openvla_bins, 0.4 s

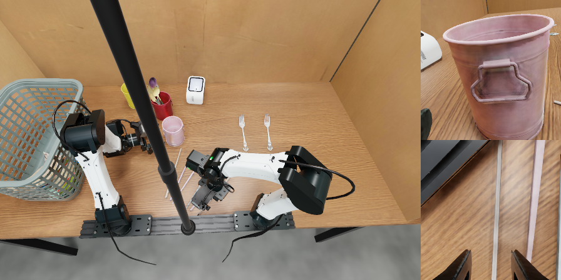R 11 206 815, -5 60 80, -79 -51 33, 30. L -228 -25 962, 92 -24 31, 36 84 -41, 94. Camera 852, 1 -55 -84

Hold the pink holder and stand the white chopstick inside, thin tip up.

128 139 146 133 131 127 82 143 124 134 126 128 128 255
